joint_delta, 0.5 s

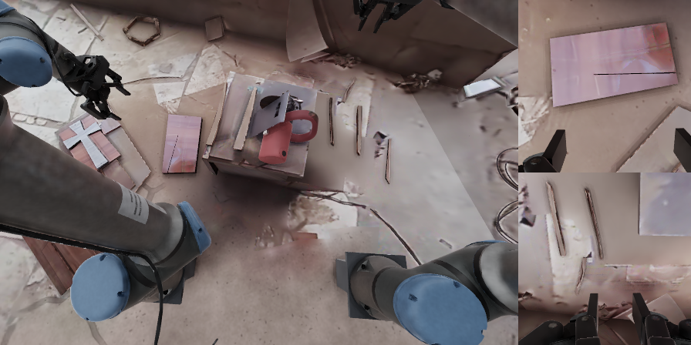R joints -67 -100 -91 -73 85 213, 607 -220 452, 13 -4 -99, 19 98 -1, 30. L joints -50 -105 -112 -62 80 136, 480 479 261, -1 -24 -97, -100 9 -1, 87. Camera 107 4 841, 29 4 -96, 6 -100 -3

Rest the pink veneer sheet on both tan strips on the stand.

R500500500500500500499 L520330407770493445500
